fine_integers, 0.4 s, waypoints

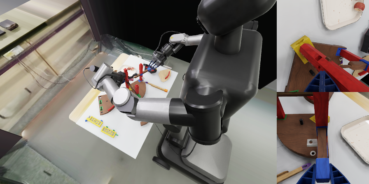R 354 -223 109, 38 76 -52, 89 -45 0, 18. L 459 -3 139, -7 -56 -82, -6 -82 57, 0. Camera 104 436 910, 24 -45 -86, -88 -47 0
35447,-22266,10857,-20112,-12441,-11349,1797,45921,-290,13857,25395,-1046,-687,0

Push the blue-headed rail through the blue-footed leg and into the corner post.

36111,-20977,10970,-20072,-12465,-11383,0,45922,-293,13864,25403,-1046,-686,0
